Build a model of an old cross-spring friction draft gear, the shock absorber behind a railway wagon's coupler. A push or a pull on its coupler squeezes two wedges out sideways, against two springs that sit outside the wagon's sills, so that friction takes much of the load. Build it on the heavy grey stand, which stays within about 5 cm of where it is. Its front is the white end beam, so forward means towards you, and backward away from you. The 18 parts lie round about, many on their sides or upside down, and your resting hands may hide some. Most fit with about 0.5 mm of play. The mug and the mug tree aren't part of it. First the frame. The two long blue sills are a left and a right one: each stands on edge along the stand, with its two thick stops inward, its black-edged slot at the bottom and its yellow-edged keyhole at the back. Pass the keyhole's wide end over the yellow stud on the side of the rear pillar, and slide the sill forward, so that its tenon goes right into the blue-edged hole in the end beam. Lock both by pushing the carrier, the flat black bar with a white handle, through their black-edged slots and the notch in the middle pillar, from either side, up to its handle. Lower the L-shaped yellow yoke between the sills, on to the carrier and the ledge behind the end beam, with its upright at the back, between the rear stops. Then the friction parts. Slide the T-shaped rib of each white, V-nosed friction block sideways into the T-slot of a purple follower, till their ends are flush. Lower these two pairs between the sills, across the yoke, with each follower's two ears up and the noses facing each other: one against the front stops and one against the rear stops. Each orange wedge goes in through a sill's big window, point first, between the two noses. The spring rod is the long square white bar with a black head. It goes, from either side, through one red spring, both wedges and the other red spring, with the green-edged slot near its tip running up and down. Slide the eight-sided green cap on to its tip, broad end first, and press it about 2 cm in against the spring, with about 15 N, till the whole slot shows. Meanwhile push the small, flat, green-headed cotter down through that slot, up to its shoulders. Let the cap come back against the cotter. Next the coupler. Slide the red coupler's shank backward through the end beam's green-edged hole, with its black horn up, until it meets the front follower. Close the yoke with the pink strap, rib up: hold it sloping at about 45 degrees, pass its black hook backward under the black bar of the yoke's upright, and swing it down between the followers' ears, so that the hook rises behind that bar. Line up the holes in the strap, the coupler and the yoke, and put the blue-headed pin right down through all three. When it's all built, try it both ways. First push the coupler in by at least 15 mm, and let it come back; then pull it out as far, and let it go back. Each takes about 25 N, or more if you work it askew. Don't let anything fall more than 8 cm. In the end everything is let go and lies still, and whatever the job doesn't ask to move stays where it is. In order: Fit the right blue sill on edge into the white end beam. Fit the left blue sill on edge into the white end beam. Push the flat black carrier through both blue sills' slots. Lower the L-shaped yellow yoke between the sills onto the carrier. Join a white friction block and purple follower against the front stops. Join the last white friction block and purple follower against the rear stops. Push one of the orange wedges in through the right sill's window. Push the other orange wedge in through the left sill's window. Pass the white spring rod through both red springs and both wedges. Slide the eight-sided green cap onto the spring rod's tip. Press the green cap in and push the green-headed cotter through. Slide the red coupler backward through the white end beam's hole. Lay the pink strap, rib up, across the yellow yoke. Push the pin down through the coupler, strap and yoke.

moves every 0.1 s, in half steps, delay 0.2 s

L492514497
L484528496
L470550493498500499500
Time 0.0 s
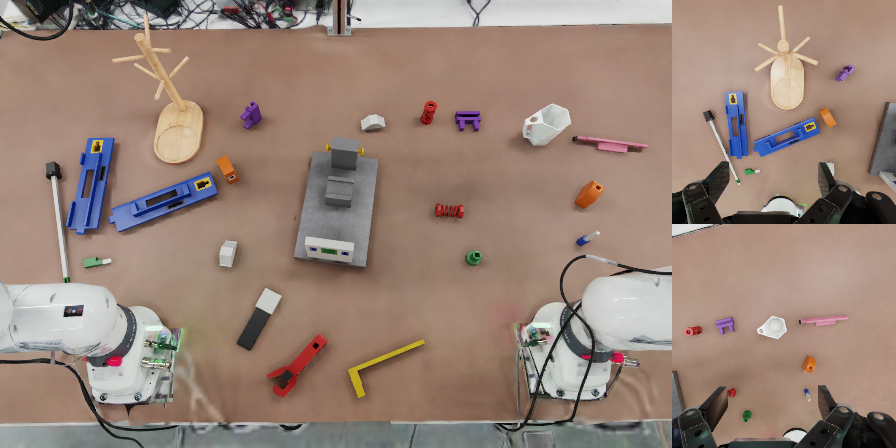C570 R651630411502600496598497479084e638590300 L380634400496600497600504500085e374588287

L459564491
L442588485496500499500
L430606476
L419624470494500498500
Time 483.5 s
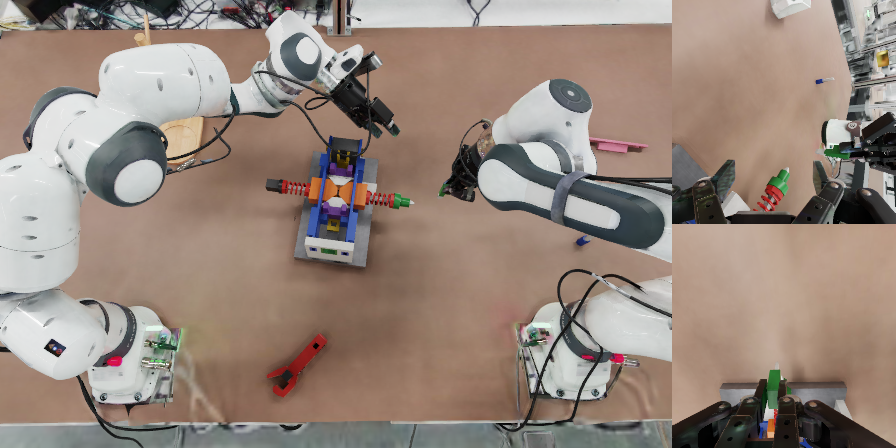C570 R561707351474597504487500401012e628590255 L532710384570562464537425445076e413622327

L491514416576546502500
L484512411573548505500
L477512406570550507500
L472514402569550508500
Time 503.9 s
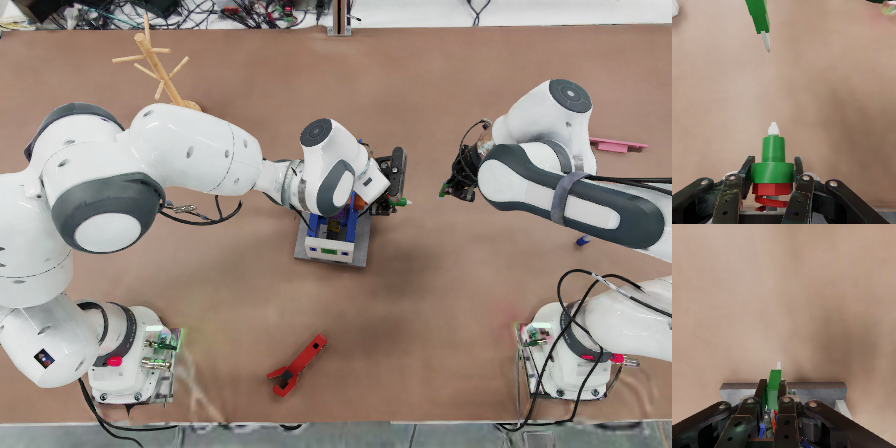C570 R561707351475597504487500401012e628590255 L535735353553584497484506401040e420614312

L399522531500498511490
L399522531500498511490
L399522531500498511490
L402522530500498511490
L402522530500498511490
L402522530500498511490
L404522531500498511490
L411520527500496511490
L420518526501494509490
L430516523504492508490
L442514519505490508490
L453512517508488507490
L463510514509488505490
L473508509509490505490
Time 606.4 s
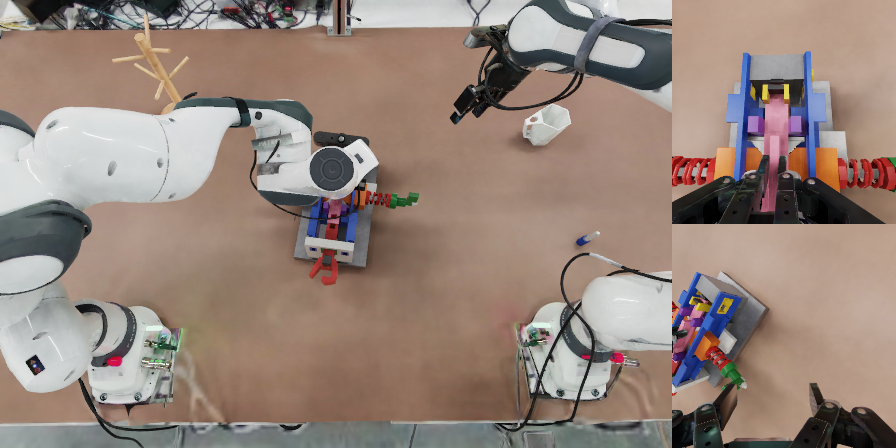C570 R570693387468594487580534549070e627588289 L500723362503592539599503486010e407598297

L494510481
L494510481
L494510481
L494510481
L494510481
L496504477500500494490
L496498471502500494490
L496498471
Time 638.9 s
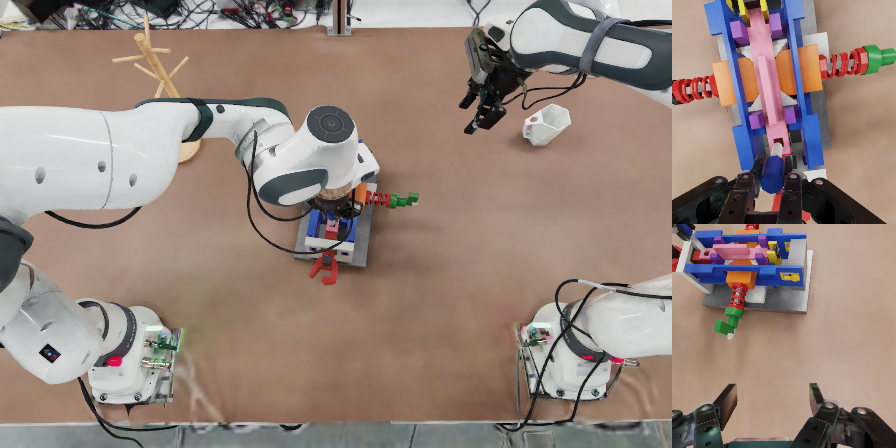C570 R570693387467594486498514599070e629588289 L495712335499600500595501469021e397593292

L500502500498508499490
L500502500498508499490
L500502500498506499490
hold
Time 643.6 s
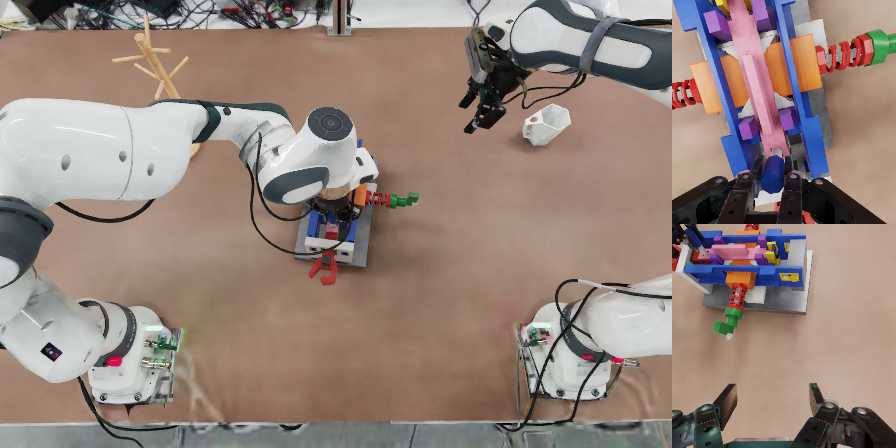C570 R570693387467594486498514599070e629588290 L496719335500600495593498463021e400595296

L498518499506498502490
L498522499506498502490
L498526499505498504490
L498530499506498502490
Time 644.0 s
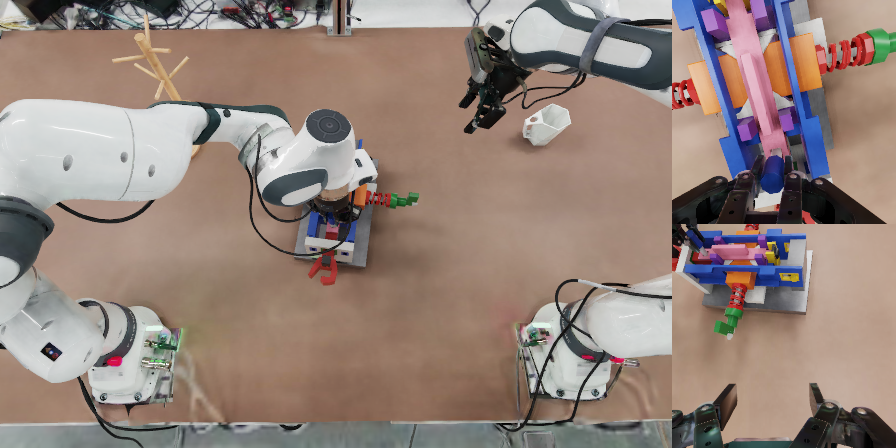C570 R570693387467594486498514599070e629588290 L496720335500600495593498463021e400595297

L498526499508498503490
L498526499508498503490
L498530499508498503490
L498534499508498503490
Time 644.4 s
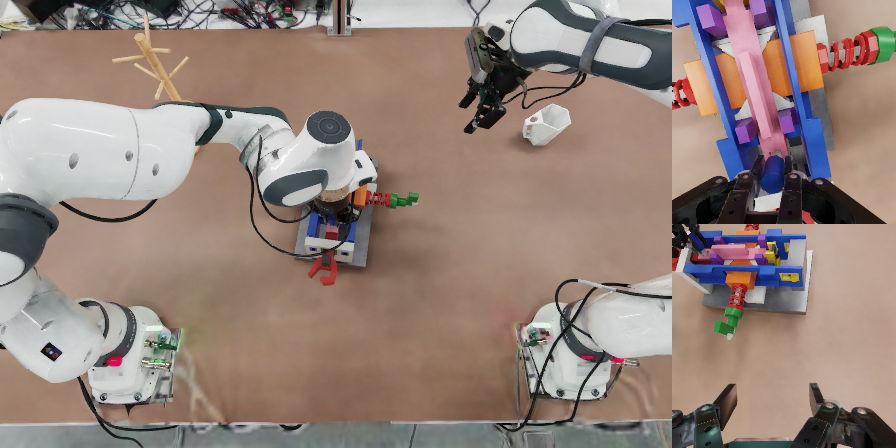C570 R570693387467594486498514599070e629588290 L496721335500600495593498463021e401595297

L498536499508500503490
L496540499507500505490
L494544498505500504490
L494544498505500504490
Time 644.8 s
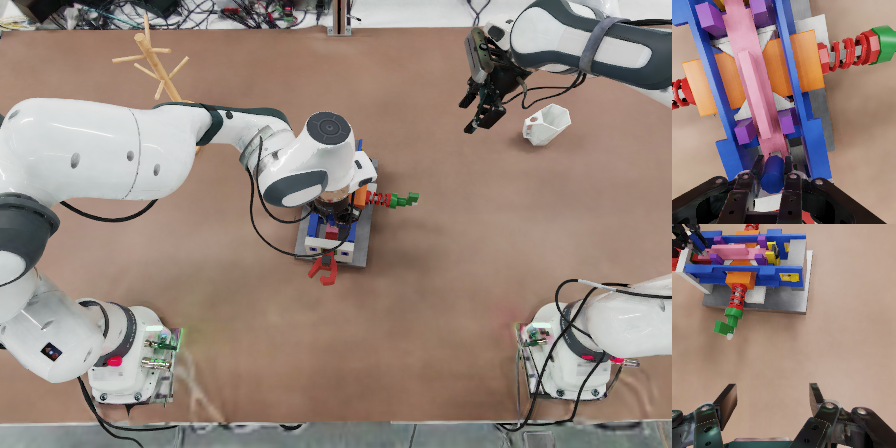C570 R570693387467594486498514599070e629588290 L496722335500600495593498463021e401596297

L493548495505500504490
L493554495504500506490
L493552495504498506490
L491558495504498506490
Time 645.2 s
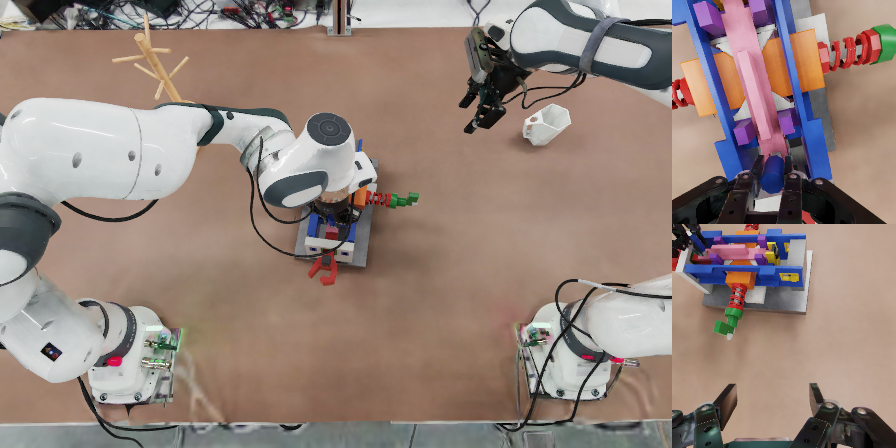C570 R570693387467594486498514599070e629588290 L496722335500600495593498463021e401596298

L489562494504500508490
L489560494504500508490
L488562493502500507490
L486564493502500507490
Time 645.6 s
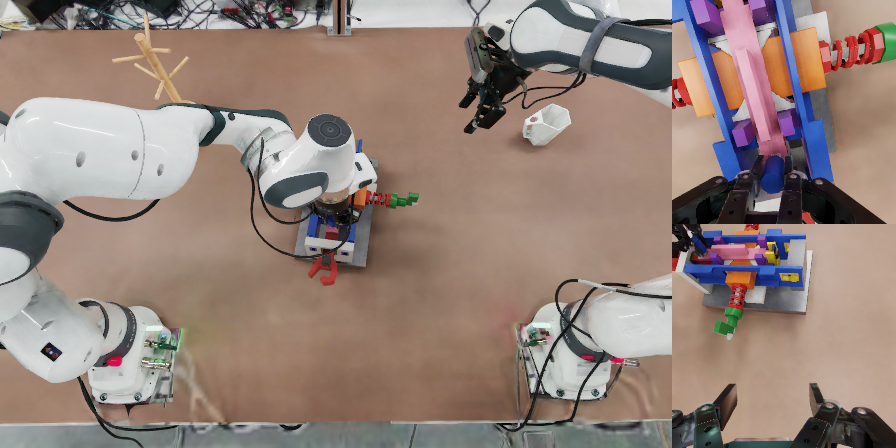C570 R570693387467594486498514599070e629588290 L496724335500600494593498463021e401596298

L500500500500500500490
L500500500
hold
hold
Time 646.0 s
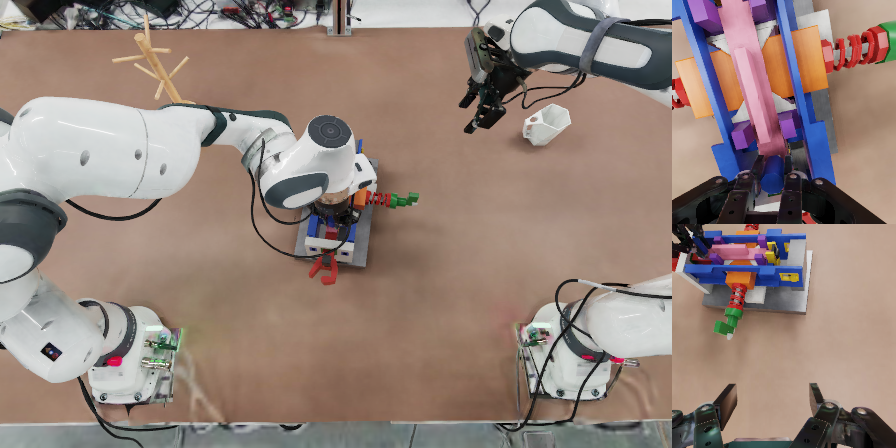C570 R570693387467594486498514599070e629588290 L495725335500600494593498464021e402596299

L500500500502500501490
L501502498506500500490
L503504499509504505490
L504506500509508512490
L503514499509508512490
L501520498507506511490
L497528497505502510490
L496534494503500510490
L494540493503500510490
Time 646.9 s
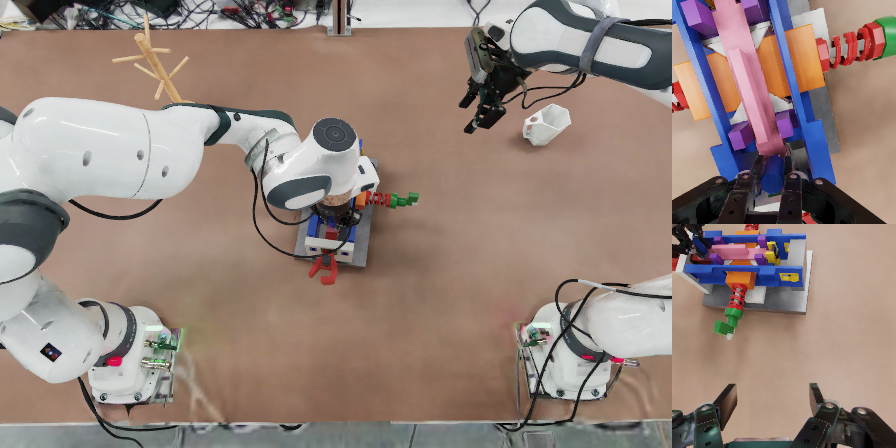C570 R570693387467594486498514599070e629588290 L496725335498600496592500460021e403597299

L492544493500500511490
L493546491500500511490
L491546490500500511490
L489552490500500511490
L487554489500500511490
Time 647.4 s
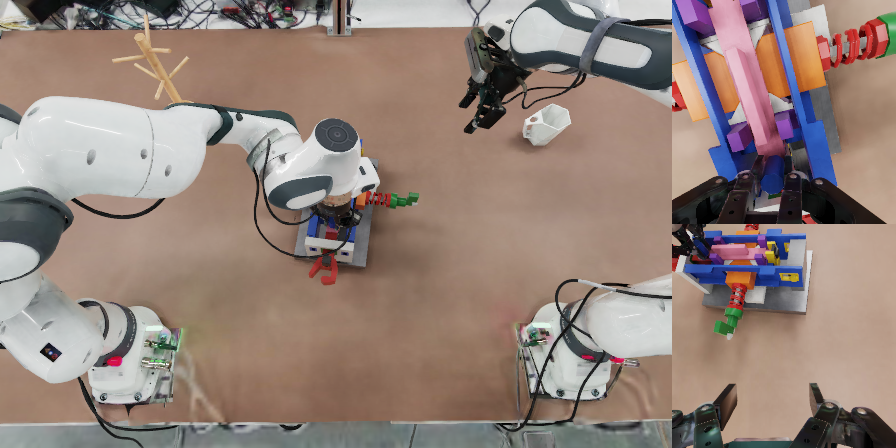C570 R570693387467594486498514599070e629588290 L496725335497600495592501460021e403597300

L487554489500500511490
L487554489500500511490
L487554489500500511490
L487554489500500511490
L487554489500500511490
L487554489500500511490
L487554489500500511490
L487554489500500511490
L495520496500500504490
L502486501503500499490
L502488501502500501520
L502490501502500501520
L502488501502500501520
L500486500500500500514
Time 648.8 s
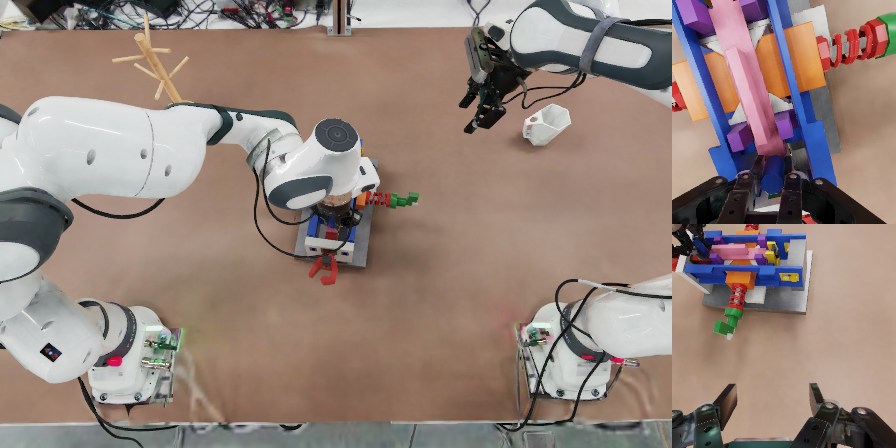C570 R570693387467594486498514599070e629588290 L496725335497600495592501460024e403597300

R485504501 L496474499
R470508502501500498500 L494462498
R444514503502502494460 L494440498
R424520504503504492460 L490420498
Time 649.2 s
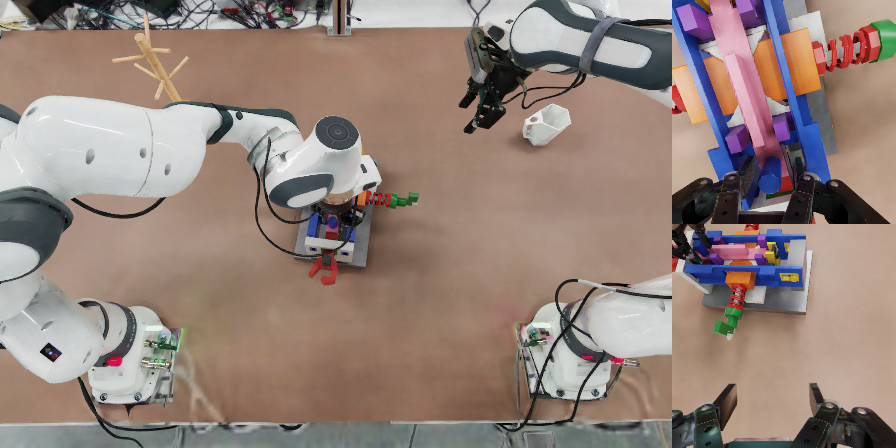C570 R570693387467594487498513599070e629588290 L497724336498600495592500460041e403597299

R393530508503508486460 L481414470494492504500
R372536513502510482460 L474418444487482506500
R347542516505512476461 L463452399479472510540
R333546520503512474473 L455486368474462512540
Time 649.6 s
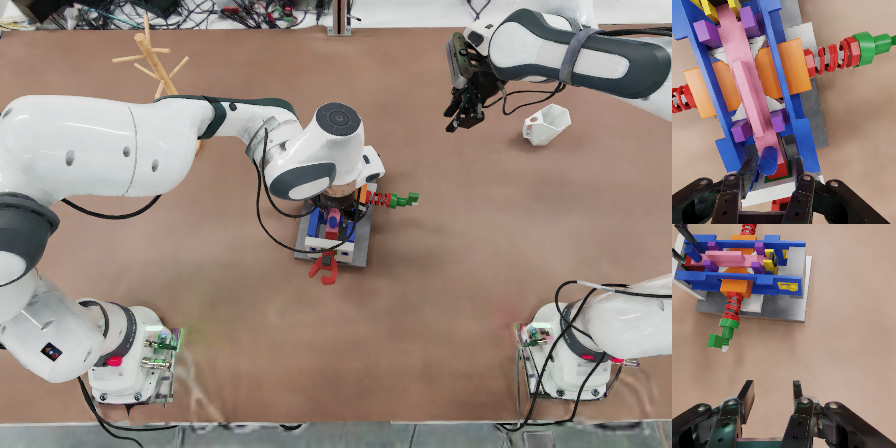C570 R560695386471595489499511599033e626589292 L498716334499600493592498462041e401595297

R323548523506514472487 L451518367476462513540
R322550526506514472500 L446536376480466514532
R323550531508516473500 L451546412489474513521
R323552531507516475500 L461550443497480509510
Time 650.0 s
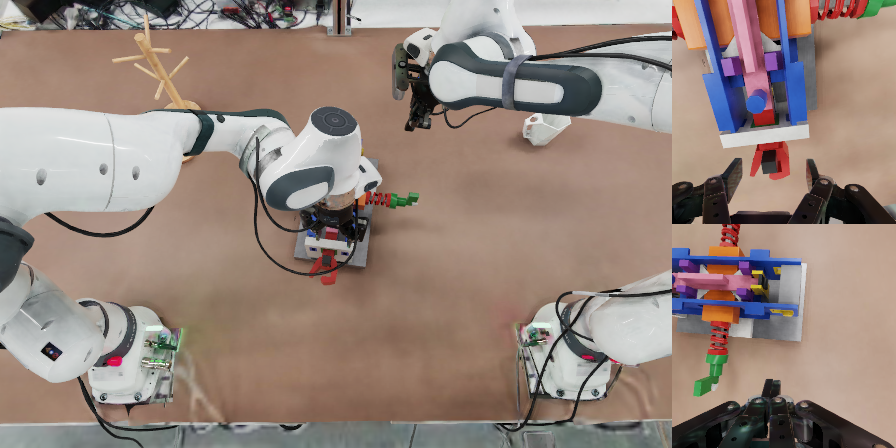C570 R537701387483598494504507600000e618593302 L496713317498598478597496476070e398593292

R345552526505514476500 L473544469502486505500
R365552525503512480500 L480540478503490503500
R410556525502510484500 L487528483503492503500
R446558525501510485500 L491518484503494503500
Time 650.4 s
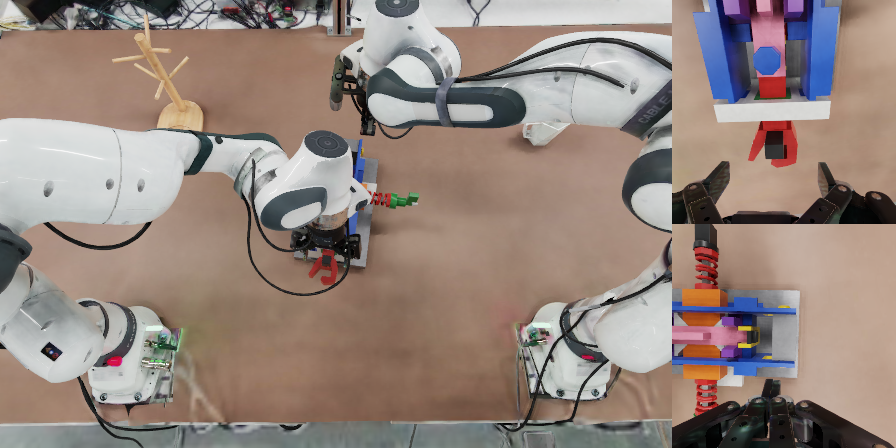C570 R512708388493600499509502600000e604603314 L492719309497596474599498483085e398593291

R477554521502508490500 L494512487503494503500
R493546514502506490500 L494508487503494503500
R499526508503506492500 L493506489503494503500
R498510506504506495500 L493506489503496503500
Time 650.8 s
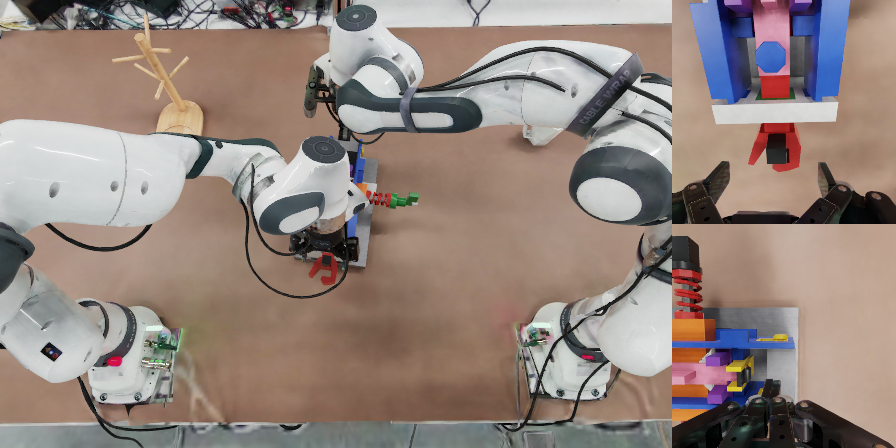C570 R503716390497600499511502599000e595612320 L491722309497596474599498484085e398593292

R496502505504506495500 L493506491
R496498505504506495500 L493504495
R497500503504506495500 L493502502
R497502503504506495500 L493498506
